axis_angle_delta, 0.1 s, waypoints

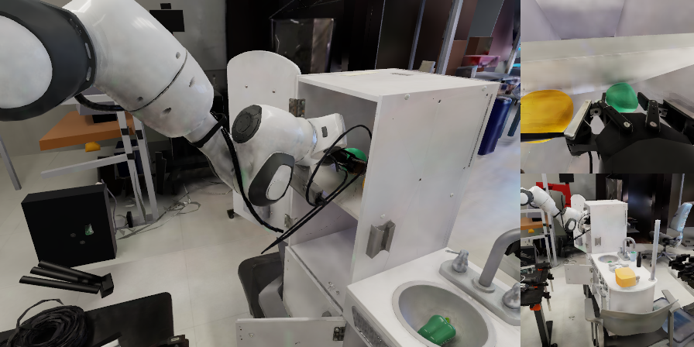R 805 285 451, 85 33 -41, -29 95 16, 73. Camera 404 -304 733, 24 87 -43, 96 -27 0

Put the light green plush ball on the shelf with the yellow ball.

position: -0.2 0.0 0.2; rotation: -0.25 -0.38 0.89 0.4; gripper: 7.3
